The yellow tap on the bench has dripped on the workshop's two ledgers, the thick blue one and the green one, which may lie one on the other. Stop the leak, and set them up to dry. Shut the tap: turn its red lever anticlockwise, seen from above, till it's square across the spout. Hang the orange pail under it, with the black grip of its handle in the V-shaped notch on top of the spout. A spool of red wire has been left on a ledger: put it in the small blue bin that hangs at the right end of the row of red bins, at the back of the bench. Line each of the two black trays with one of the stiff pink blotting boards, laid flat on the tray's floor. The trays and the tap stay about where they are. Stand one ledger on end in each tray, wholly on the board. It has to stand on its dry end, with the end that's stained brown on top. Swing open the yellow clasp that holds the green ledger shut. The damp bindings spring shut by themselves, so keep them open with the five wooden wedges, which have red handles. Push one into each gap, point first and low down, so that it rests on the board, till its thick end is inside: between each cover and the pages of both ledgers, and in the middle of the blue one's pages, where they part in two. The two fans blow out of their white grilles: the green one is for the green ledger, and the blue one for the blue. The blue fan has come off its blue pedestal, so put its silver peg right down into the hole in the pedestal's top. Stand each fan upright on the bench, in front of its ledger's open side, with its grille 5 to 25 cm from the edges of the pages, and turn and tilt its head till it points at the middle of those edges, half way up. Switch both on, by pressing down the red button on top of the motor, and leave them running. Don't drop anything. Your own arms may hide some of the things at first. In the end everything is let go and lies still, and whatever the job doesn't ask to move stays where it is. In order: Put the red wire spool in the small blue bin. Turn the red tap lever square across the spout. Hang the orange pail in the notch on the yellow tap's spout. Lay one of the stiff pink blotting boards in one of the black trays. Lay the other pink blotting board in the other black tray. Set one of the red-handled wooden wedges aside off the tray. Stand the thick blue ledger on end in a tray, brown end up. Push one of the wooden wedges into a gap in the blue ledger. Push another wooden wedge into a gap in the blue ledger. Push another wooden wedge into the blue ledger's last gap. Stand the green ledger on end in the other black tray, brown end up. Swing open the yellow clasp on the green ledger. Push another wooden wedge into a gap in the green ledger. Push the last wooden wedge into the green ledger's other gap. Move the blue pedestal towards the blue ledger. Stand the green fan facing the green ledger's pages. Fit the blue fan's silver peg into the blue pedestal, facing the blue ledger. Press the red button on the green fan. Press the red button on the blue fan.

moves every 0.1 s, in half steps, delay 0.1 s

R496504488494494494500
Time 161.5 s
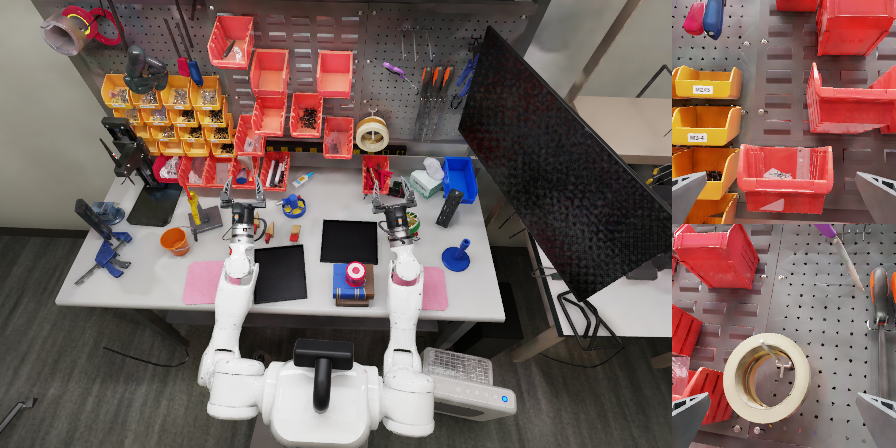C557 R544726443482452586598487513079e551786303 L423726446500458591600498499079e412782303

R490508478488488488500
R490512459483482478500
R487516449477476472500
R486516442475474468500
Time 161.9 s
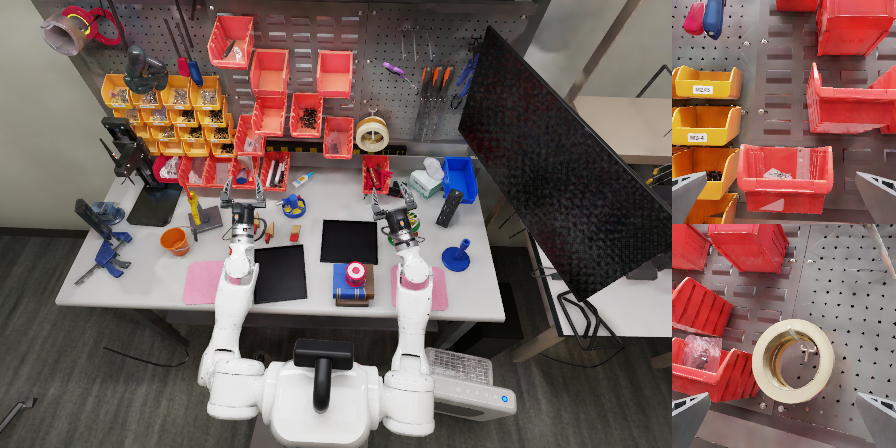C557 R541729437468465588594478525079e558786300 L423726446500458591600498499079e412782303

R484514438475472468500
R482516437475472468500
R484516438473472467500
R483512440473472467500
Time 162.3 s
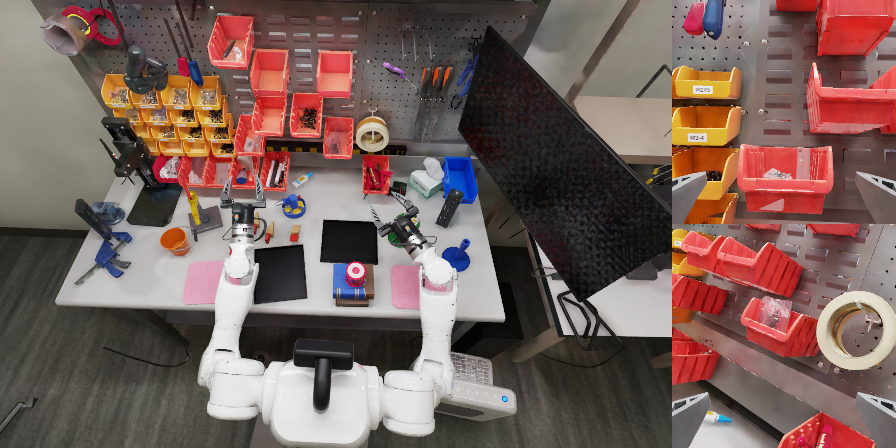C557 R537735425445493583580466550079e575780296 L423726446500458591600498499079e412782303

R485510441476472466500
R482514442475472468500
R482518442473472467500
R482518442473472467500
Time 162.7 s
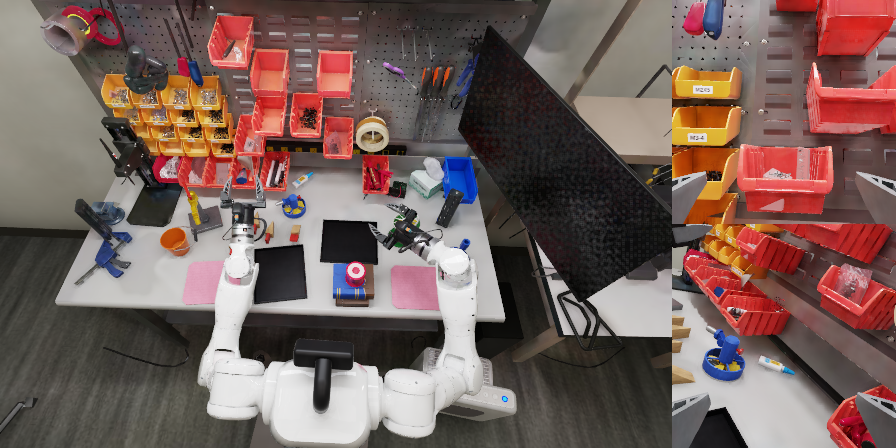C557 R533739412431522569559462571079e589767299 L423726446500458591600498499079e412782303

R484518443473472467500
R484518443473470467500
R485518444472472466500
R486518447472474469500e521410534
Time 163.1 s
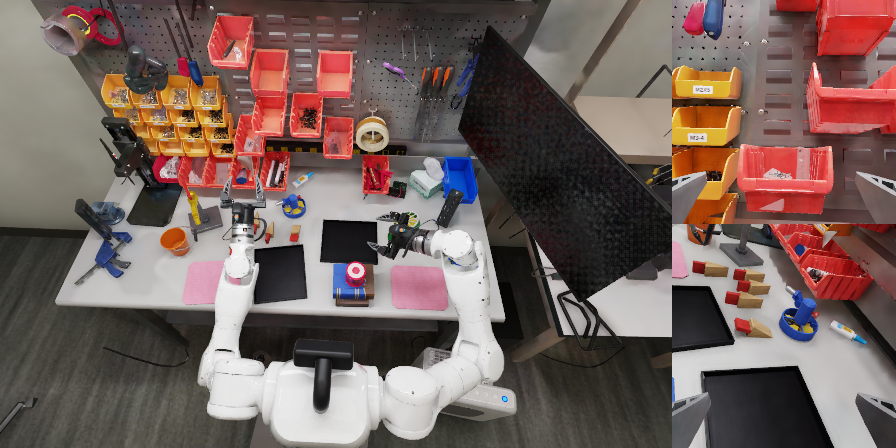C557 R530743401427547549536466587079e597754304 L423726446500458591600498499079e412782303

R487516449476474471500e513416532
R490518452477476472500
R488516455479478473500
R490514456481480474500
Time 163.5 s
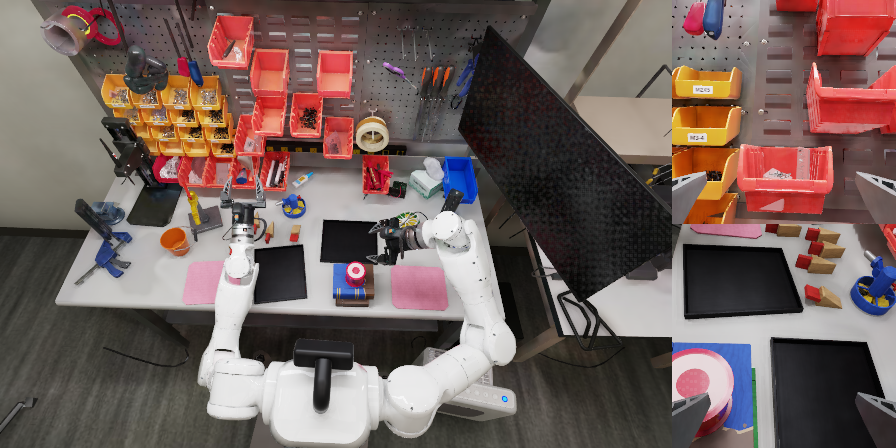C557 R526747389433571522510480597079e600735311 L423726446500458591600498499079e412782303

R495514459481480474500
R496514465481482477500
R497514467483484478500
R496512472485486482500
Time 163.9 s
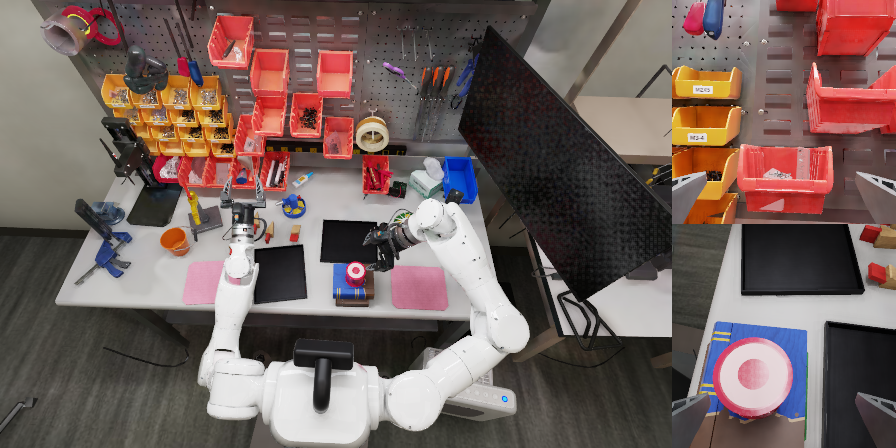C557 R524750380443582502494493600079e599715314 L423726446500458591600498499079e412782303

R499508478488490485500
R502504489494496491500
hold
hold
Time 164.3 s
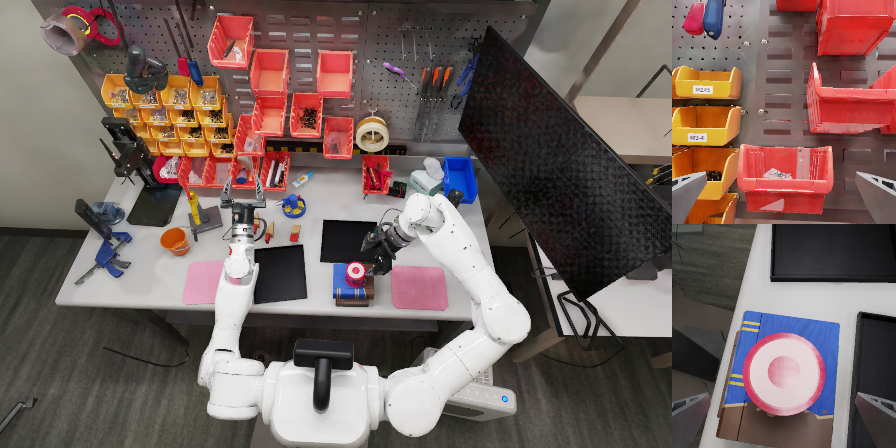C557 R523751376450587493487500599079e596704315 L423726446500458591600498499079e412782303

hold
hold
R488520497
R476540497
R468560492
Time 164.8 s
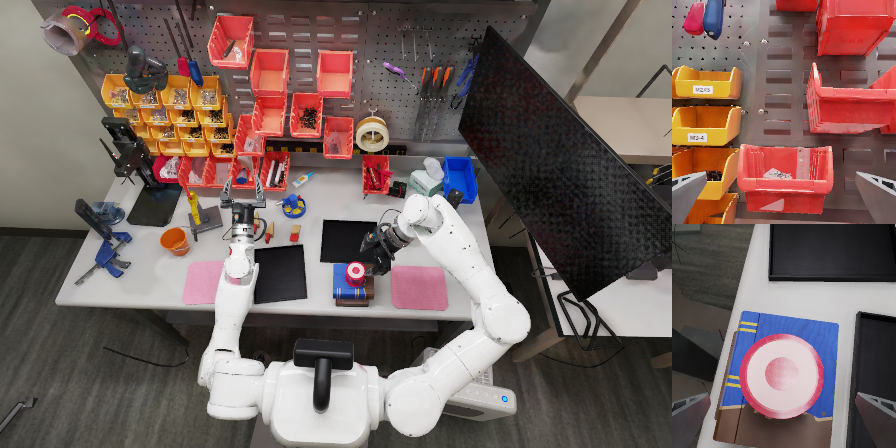C557 R522753377450587494488500599079e596704315 L423726446500458591600498499079e412782303

R465564492e501506503
R470554491e499500502
R481540493
R489520498502500501460
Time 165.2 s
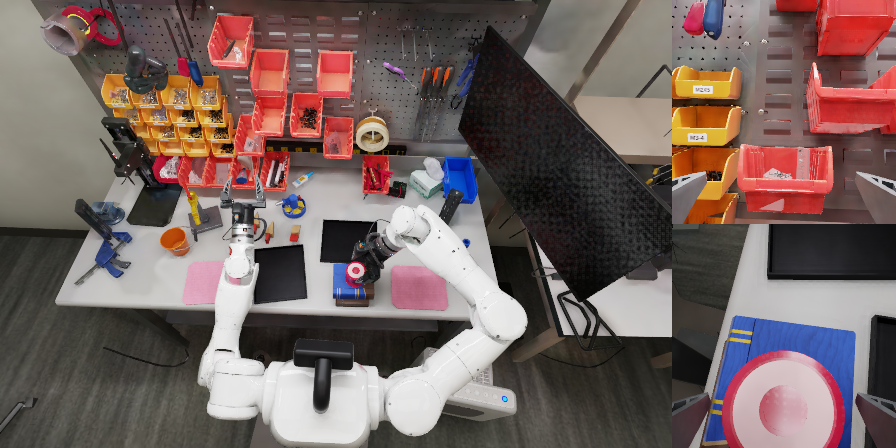C557 R516764375450587494487500599079e596706316 L423726446500458591600498499079e412782303

R497510498500500500460
R500502500500500500460
R500502500500500500460
R501502498500500500460
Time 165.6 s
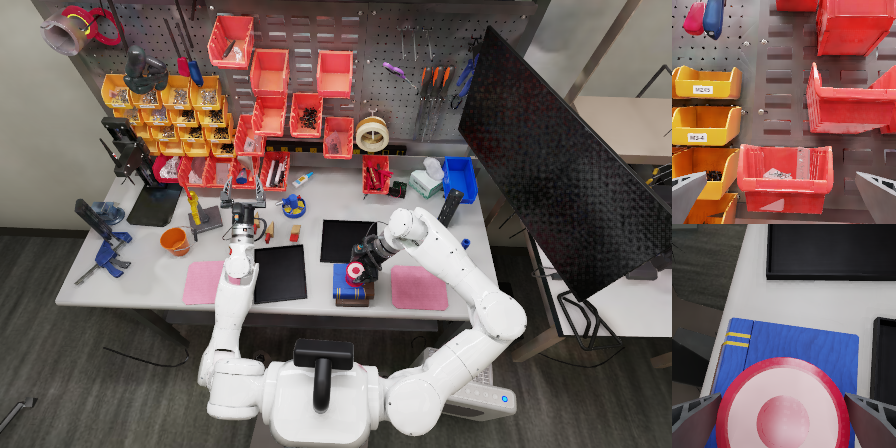C557 R515766375450587494487500599066e596707316 L423726446500458591600498499079e412782303

R501502498500500500460
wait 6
R500478500
R500454500
R508444517505512503490
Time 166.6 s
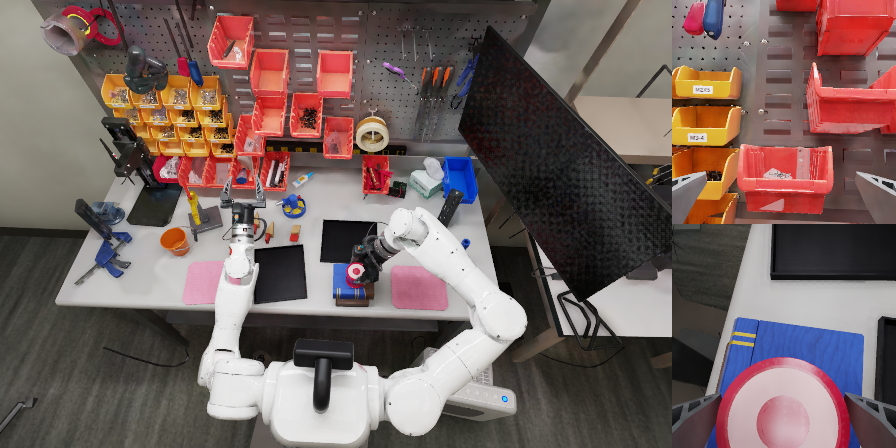C557 R515765374450587493487501599066e596706316 L423726446500458591600498499079e412782303

R517446529509522505490
R532462539511536509490
R535468545513542513490
R542474547513546513490e535514444
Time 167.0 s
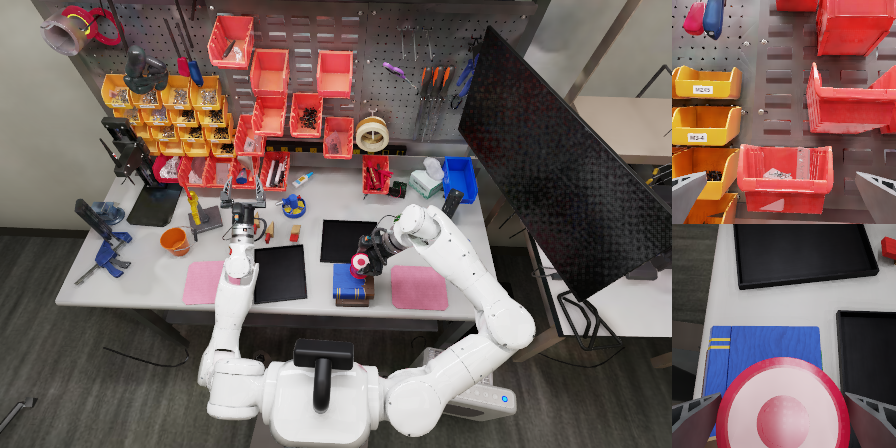C557 R520756380447584507507496600066e600706311 L423726446500458591600498499079e412782303

R542476547514546511490e531514446
R544476546514548511490
R543474545514548511490
R543474545514546511490
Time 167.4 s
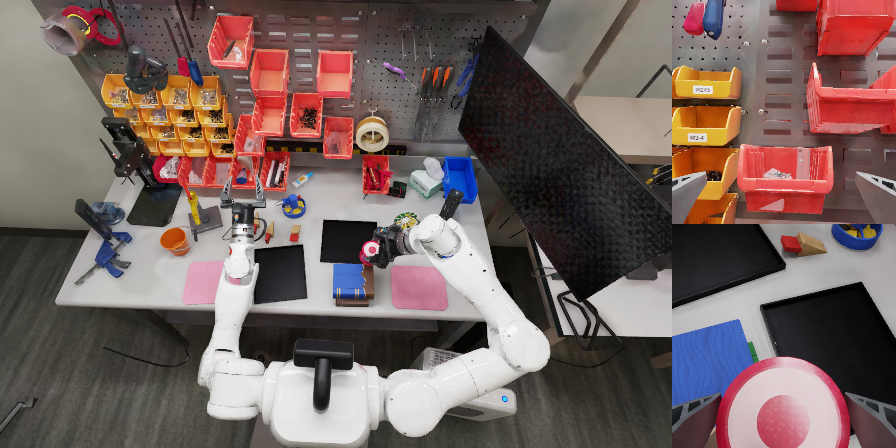C557 R529753390447578533541489591066e606710300 L423726446500458591600498499079e412782303

R543476545513546513490
R543476545513546513490
R544476543514546511490
R544476543514546511490
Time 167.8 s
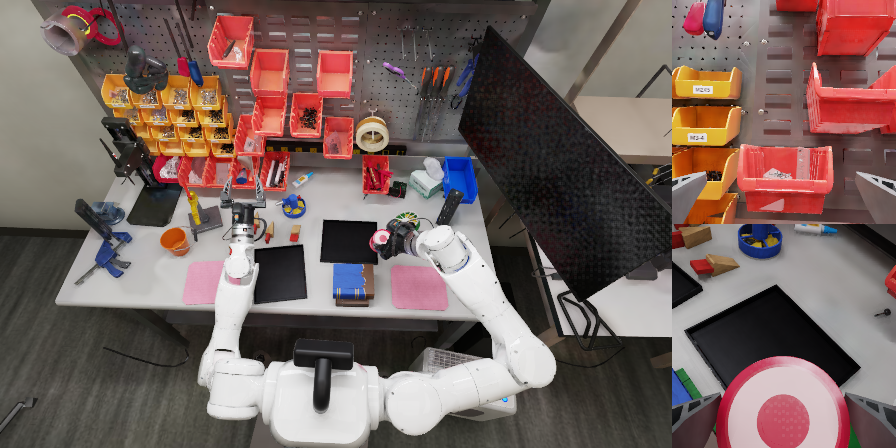C557 R538749400457570556570487570066e609715294 L423726446500458591600498499079e412782303

R544476543514548511490
R543476545514548511490
R543476545513546513490e498490503
R545476544512546512490e495486511
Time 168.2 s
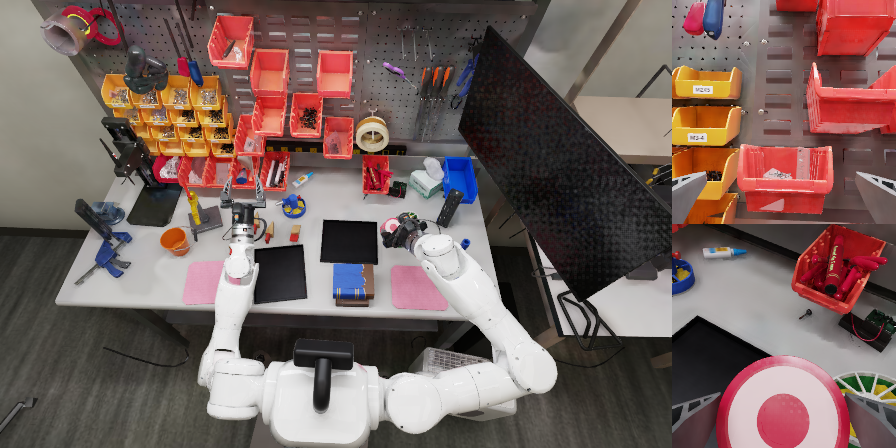C557 R546746408472562573589488544066e610717292 L423726446500458591600498499079e412782303

R545474544513546510490
R541474544513546510490
R541478544513546510490
R543480545513546510490
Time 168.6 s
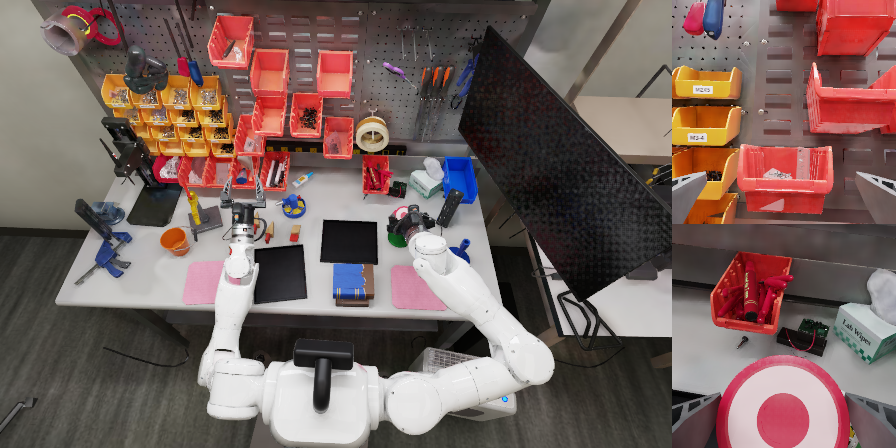C557 R557742418497553585600495506066e608715297 L423726446500458591600498499079e412782303

R545480544513548510490
R545480544512548512490
R544480546512546512490
R558478562513546510490
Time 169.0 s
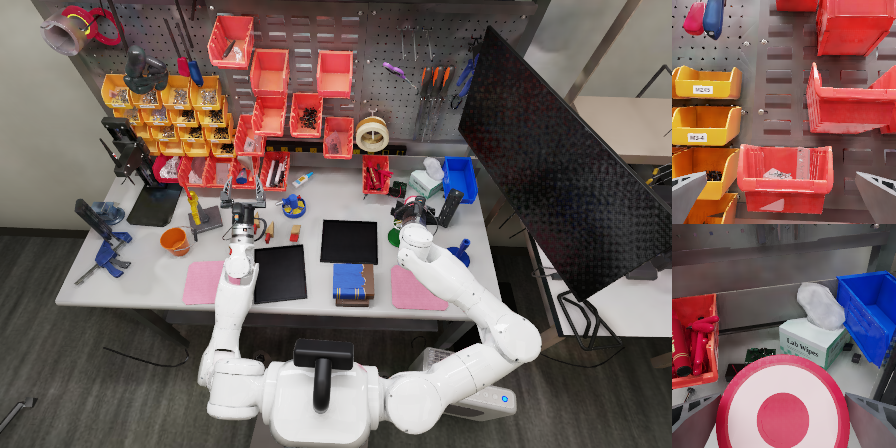C557 R567739427523547585596504472066e603713308 L423726446500458591600498499079e412782303

R568478577513544510490
R579482593507532507490
R583486601505522503490
R586488597503514502490
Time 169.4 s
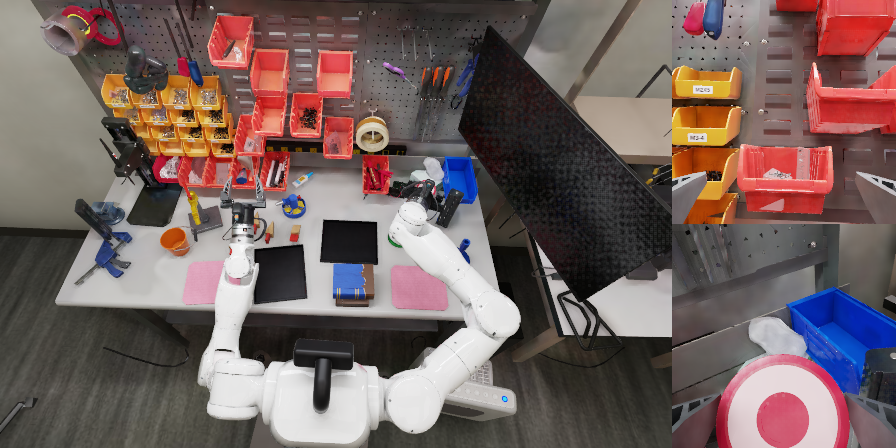C557 R580736443541544580585512449066e594712320 L423726446500458591600498499079e412782303

R577492592502506501490e459512543
R561492568e467512534
R543494548
R519490526
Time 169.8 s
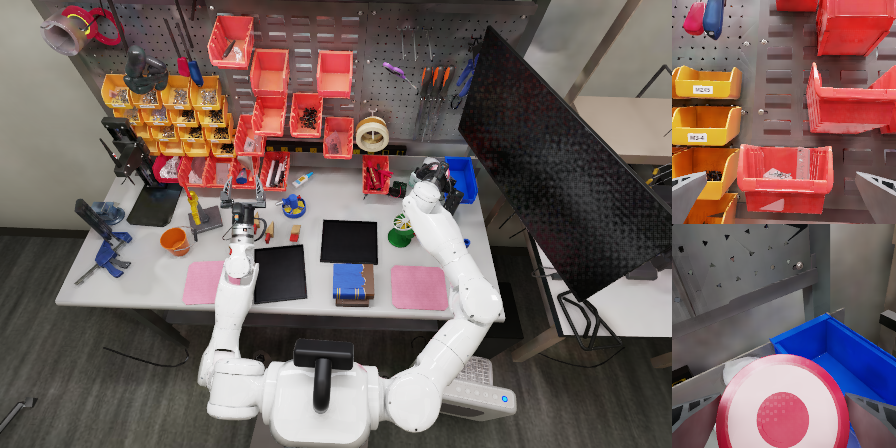C557 R593737459544544578583513446066e587713328 L423726446500458591600498499079e412782303

R508488510
R499490502
R499490502
R499490502
R502490501
R499490502
R499492502
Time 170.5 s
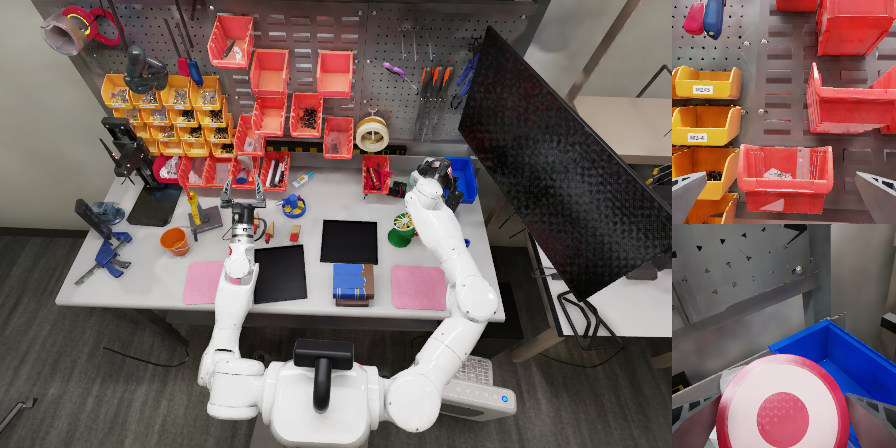C557 R595736461544544578583513446066e585713329 L423726446500458591600498499079e412782303

R500494500
hold
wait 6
R518496504503500492490
R536494506505502484490
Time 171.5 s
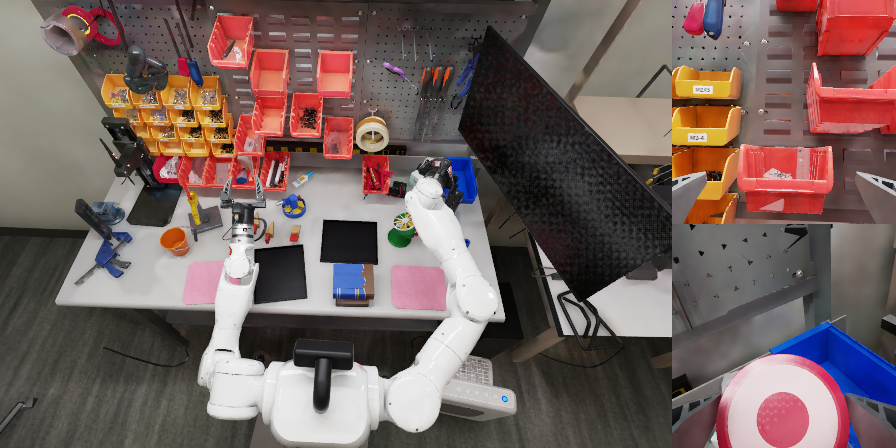C557 R595735461545542579583513446066e585713329 L423726446500458591600498499079e412782303

R546504502507506481490
R547512501509508482490
R538520500509510482490
R533520499509510482490
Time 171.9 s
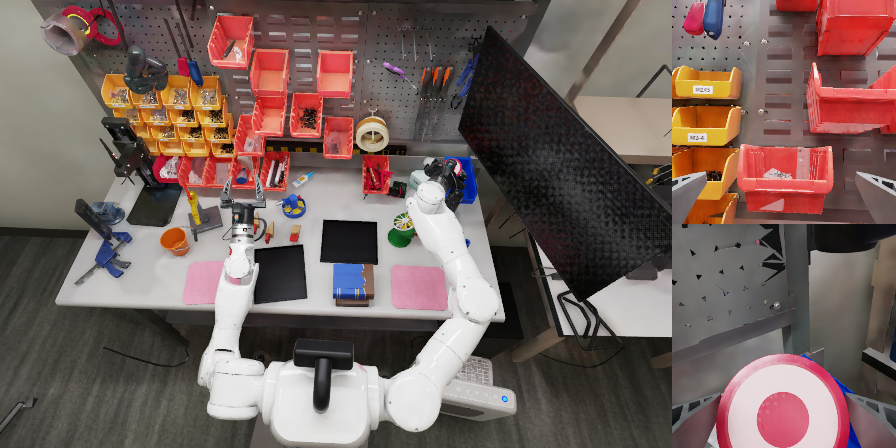C557 R603733462552532579582507443066e586714328 L423726446500458591600498499079e412782303

R536526499501506487490
R544530497497502493490
R540526496494498501490
R531524496495496509490
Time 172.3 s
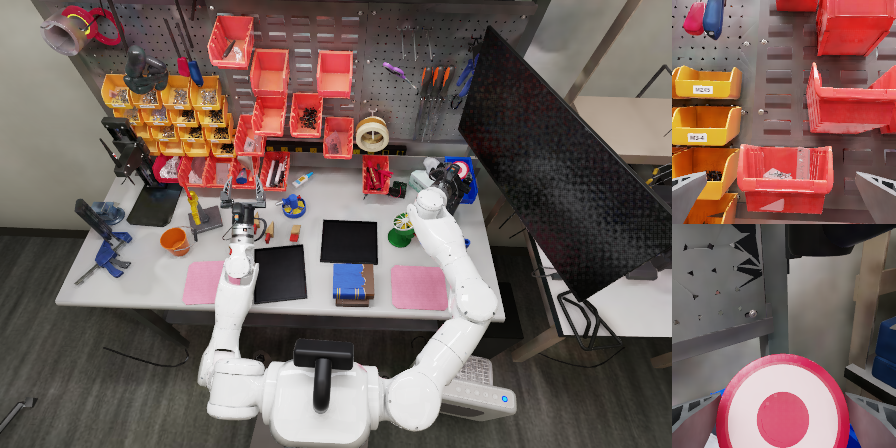C557 R612737462558525578580502440066e587717328 L423726446500458591600498499079e412782303

R520518498494496513490
R520512498496496514490
R517512499495496511490
R515514498494496510490
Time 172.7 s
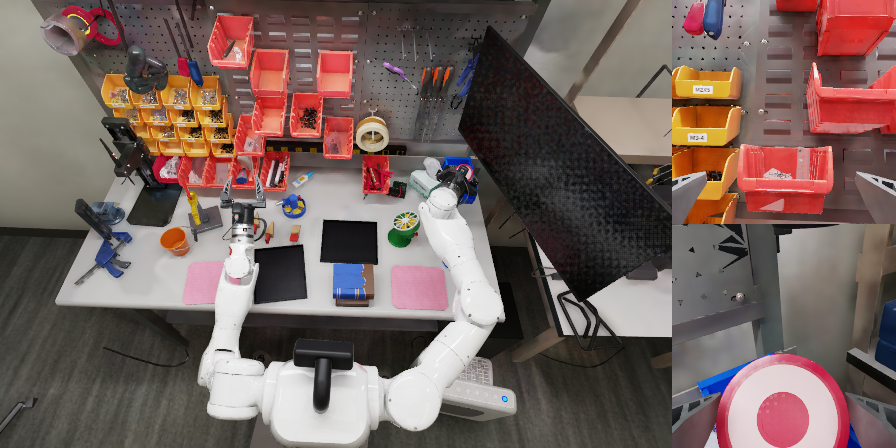C557 R616740461553532578582506443066e589717326 L423726446500458591600498499079e412782303

R509516501493496512490
R507516500491498511490
R507516500491498511490
R502516501491496511490e495506504
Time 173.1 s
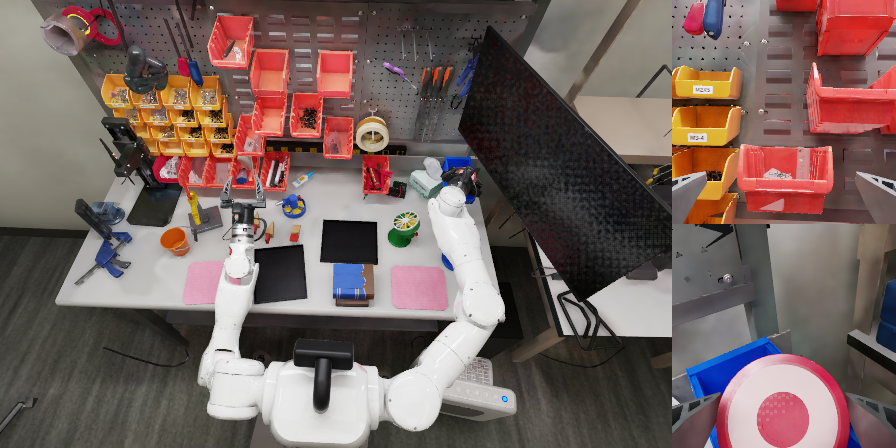C557 R618744461549541577582508444066e590716326 L423726446500458591600498499079e412782303

R504516500492496509490e494506506
R502518501492496509490
R500522500491496511490
R502518501491498511490
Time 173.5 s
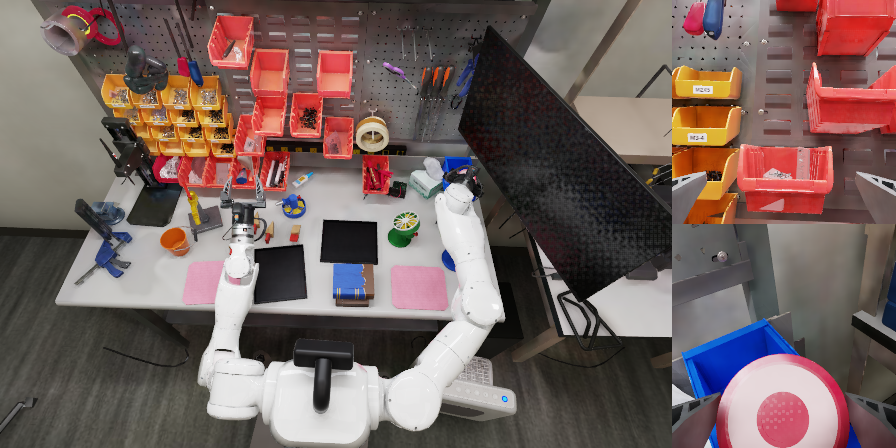C557 R619747461544548576583510446066e588717327 L423726446500458591600498499079e412782303

R502514501491498511490
R499514502492498509490
R501512503493498507490
R499512502493496507490
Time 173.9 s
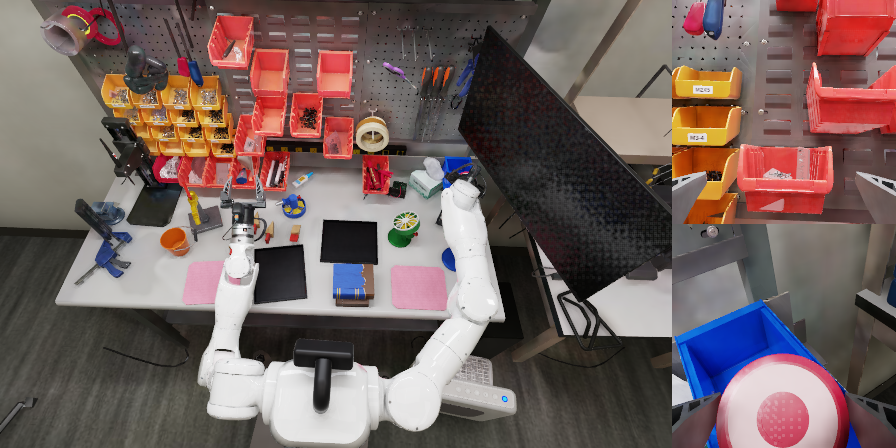C557 R620750461540556573583512446066e586715329 L423726446500458591600498499079e412782303

R499510502493496507490
R502512501493498507490
R502512501493498507490
R503512499493498507490
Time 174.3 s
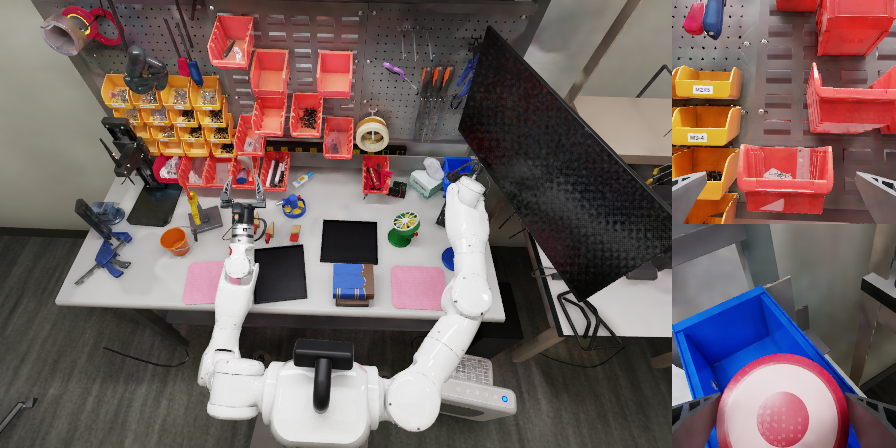C557 R620751461536560571584513447066e582714332 L423726446500458591600498499079e412782303

R503512499494498506490
R503512499494498506490
R503508499495500504514
R503500499499502502507
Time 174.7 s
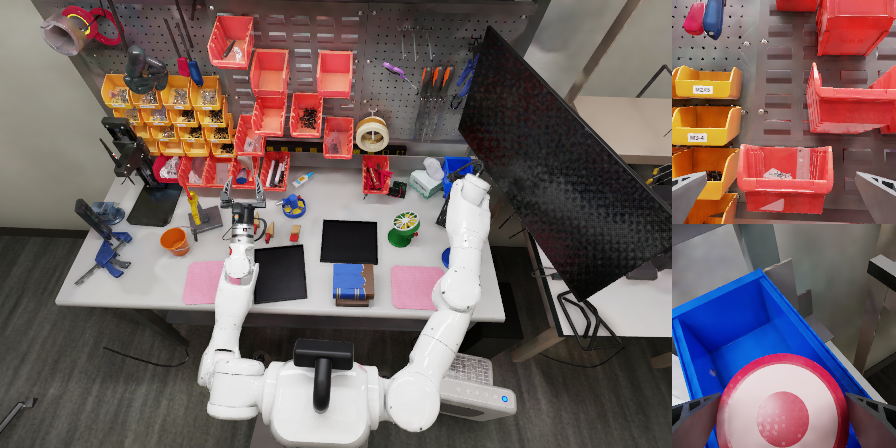C557 R621754461531566569584515448066e576713336 L423726446500458591600498499079e412782303

R500500500500500500505
R498506499
R497506501
R498506499
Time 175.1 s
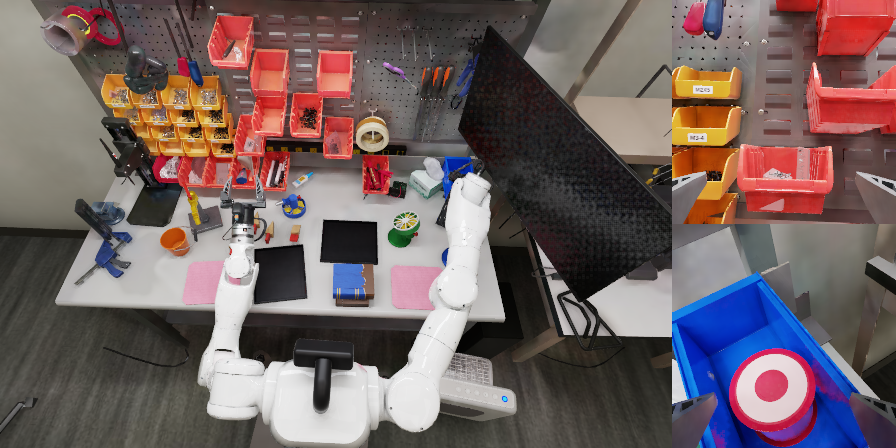C557 R621753461531565569584515448072e574713337 L423726446500458591600498499079e412782303

R498506499
R498504499
hold
hold
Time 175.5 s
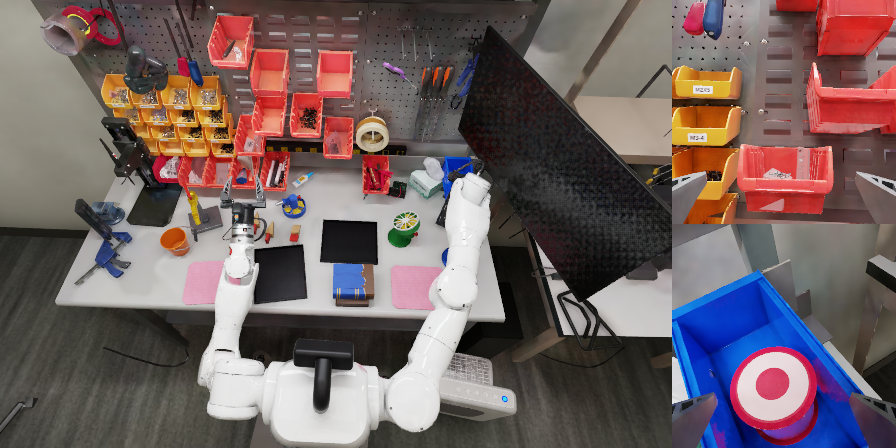C557 R621754461531566569584515448072e574713337 L423726446500458591600498499079e412782303

hold
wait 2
R497492501505502496493 L487502499491498499471
R496486502510504492493 L475504499483494497471
R489484503511502490500 L455496493473490495482
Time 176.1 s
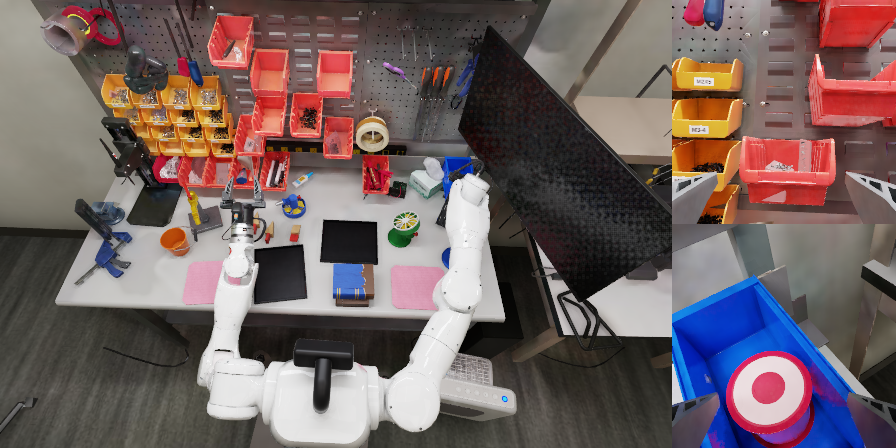C557 R622753461533564569583514447070e577713335 L422728446500461592600498499067e411782303

R483482504511500490500 L444498491465488492500
R485482502511502490500 L433490487464484494500
R490482501512502488500 L432490488462484493500
R487482502511502490500 L434486490462486493500
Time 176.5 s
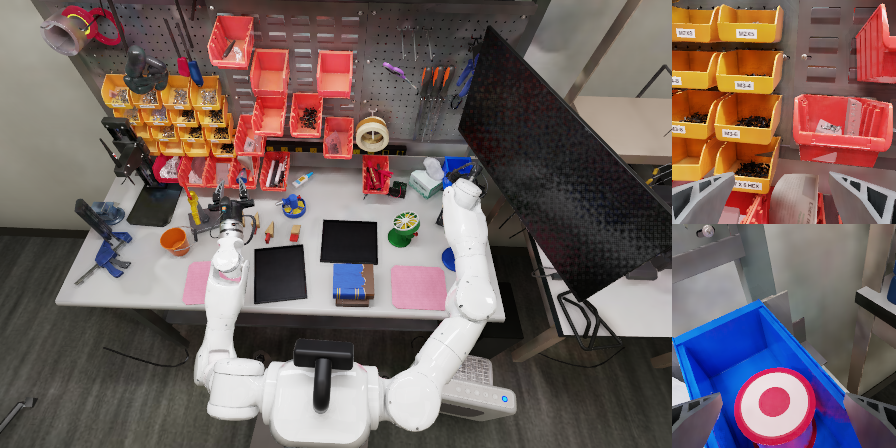C557 R620749461540555574583513446066e585715329 L410731445489491599599494511050e409780306

R493484500509502489500 L435484491465486492500
R492484502509502489500 L440484494468486492500
R493488500508502491500 L445488497469486493500
R493488500508502491500 L450490497471488494500e404406526
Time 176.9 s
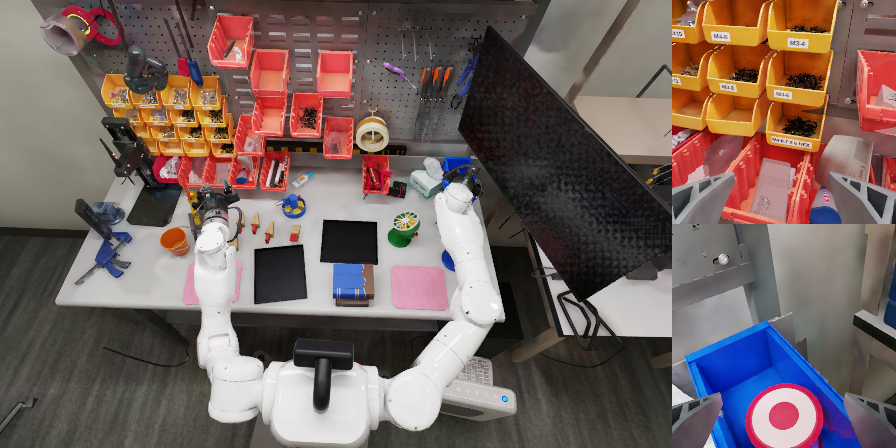C557 R619745461545546576583511445066e588717327 L398731443480519596597493522050e408772317

R496486500508502491500 L442496495468488499500e395390515
R493486500506502490500 L440502494464488497500e418388518
R493486500506502490500 L440498494467486496500
R490486501509502489500 L442498495467486496500
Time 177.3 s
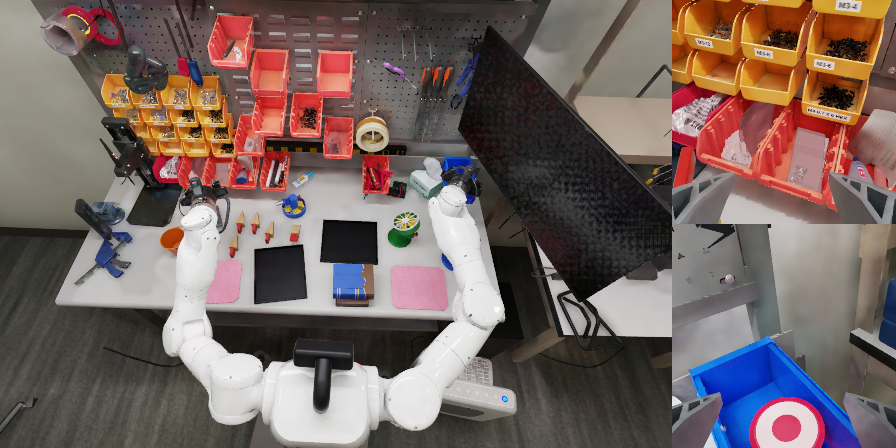C557 R618742461549539578582509444066e590718326 L388732442474542587595495531050e392753322

R493486500509504489500 L445500497467488496500e467390519
R483488501506504487500 L448494496473488498500e475406510
R475486503503506483500 L458494495480490497500
R458478507506504483500 L479496499491496499500
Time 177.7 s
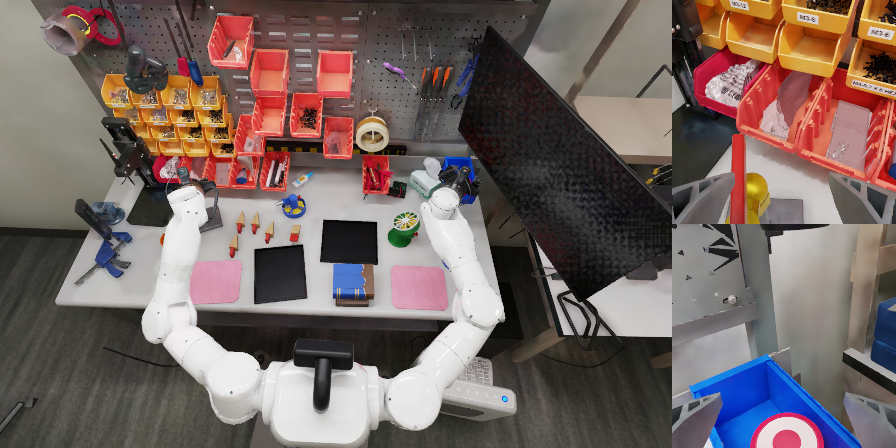C557 R616739461555530578580505441066e589718326 L379733441470560574592499538050e387735325

R451472507509504485500 L488496500
R447480505502498501500 Le485476486
R444492503489490517500 Le483470482
R448482501488488523500 L492498497
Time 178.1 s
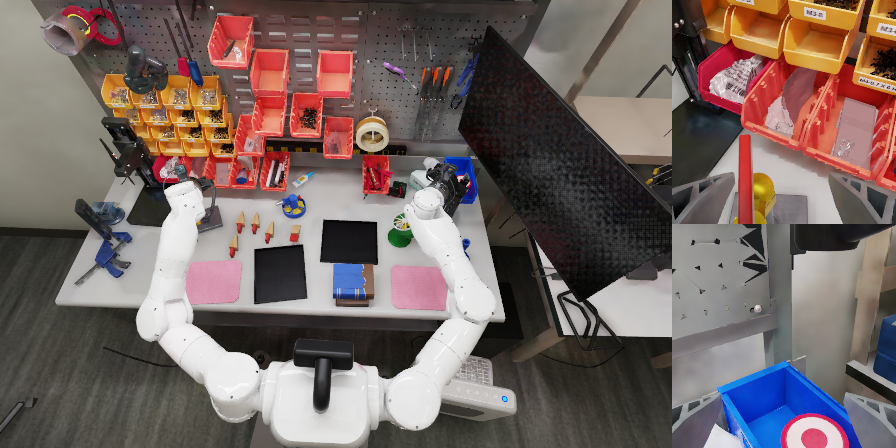C557 R608737462558525578580502440066e586718329 L378732442470562573592499539050e386731325

R446476504491488523500e495492504
R449478506491490518500e488494509
R456480506493494515500 Le484472483
R477466502499496506500 Le484466481
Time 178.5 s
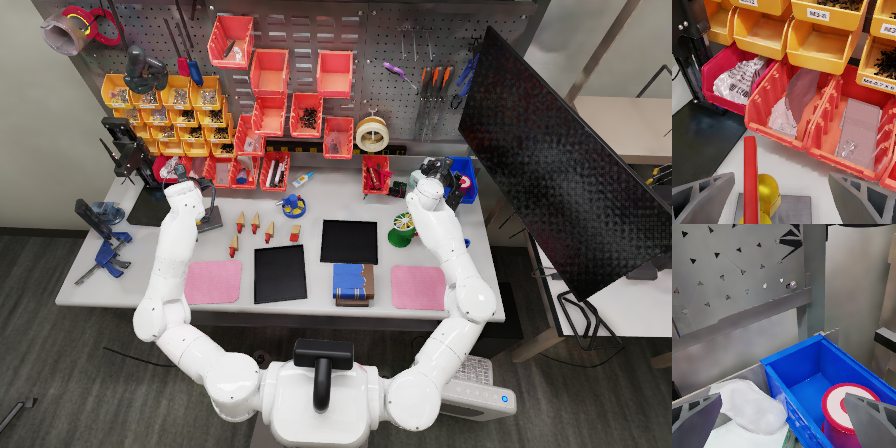C557 R597735462546542579584509446066e585716330 L377732441469562573592500539050e385729324

R492448502 L493498496
R500464500
R499482502
R497496501
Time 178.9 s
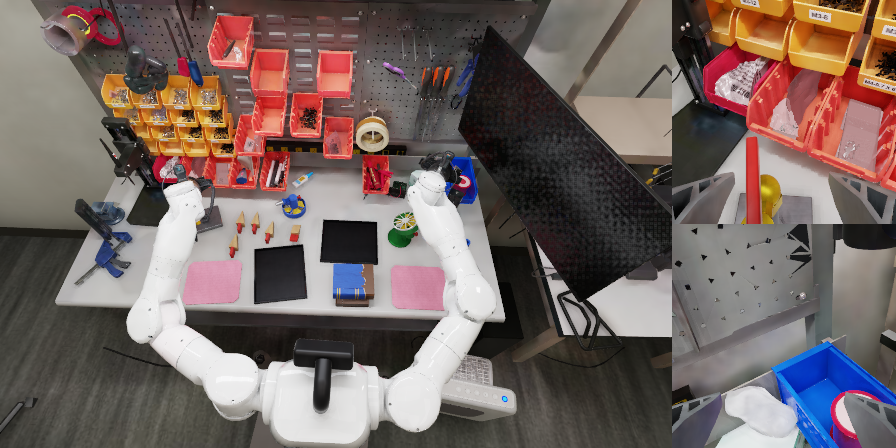C557 R596728462544542579584511447066e584713330 L377732441469561572592500540050e383726323

R497498501
R497496501
R497496501
R497498501
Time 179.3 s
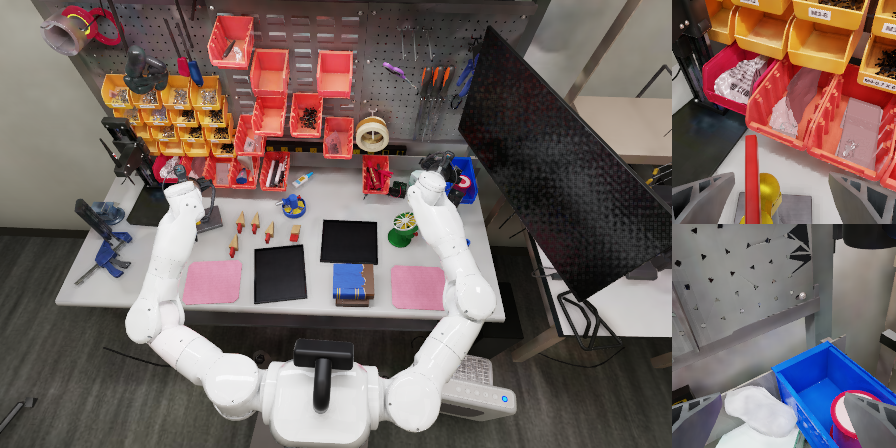C557 R596728462544542579584511447066e584713330 L377732441469562572592500540050e383725322

R497498501
hold
L493508512500500500460
L488516523500500500460
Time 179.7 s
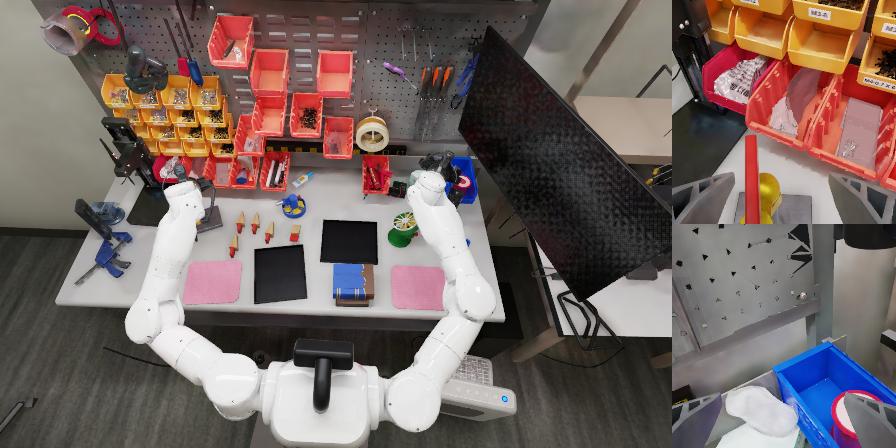C557 R595728462544542579584511447066e584713330 L377732441469561573592500539043e383725322

L485524528498498499464
L487528529498500499483
L487528529e505486508
L485528528e503482507
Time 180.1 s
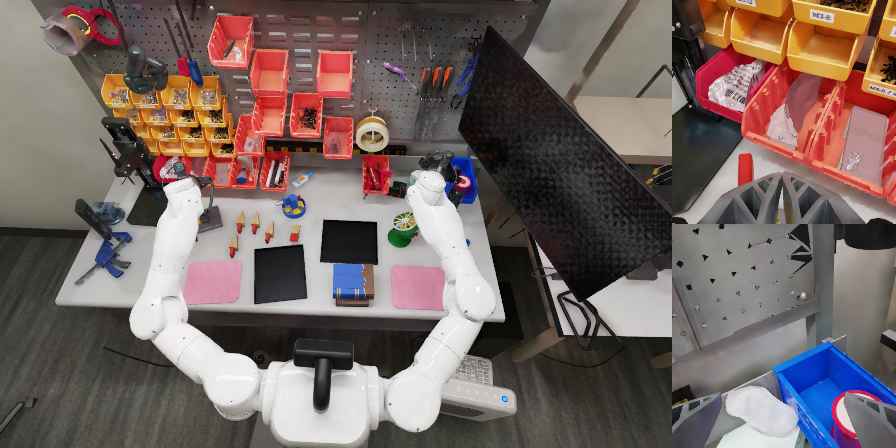C557 R595728462544542579584511447066e584713331 L374735446469561573592500539000e384725325

L481526523
L485526521
L492532521
L491534518
